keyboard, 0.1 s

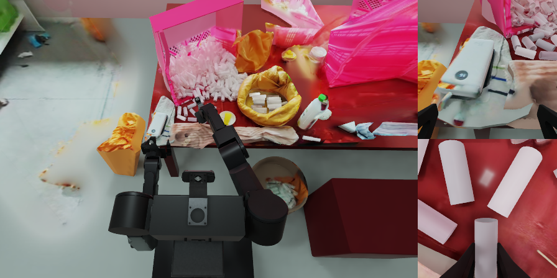R -28 1178 782, -14 94 30, 88 -2 48, 21. L -259 1118 598, 1 35 94, 100 -1 -1, 99. Camera 1198, 0 88 48, 100 0 0

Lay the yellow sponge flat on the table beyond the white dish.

R> x3
